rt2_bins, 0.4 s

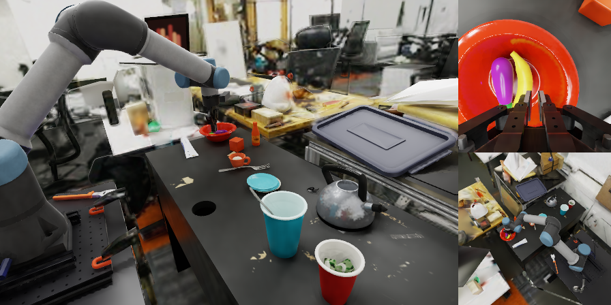R 672 387 66, -1 0 -100, -69 -73 1, 10. Camera 206 -642 462, 42 80 -43, 87 -49 -9

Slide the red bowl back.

0 119 118 125 128 128 128 226
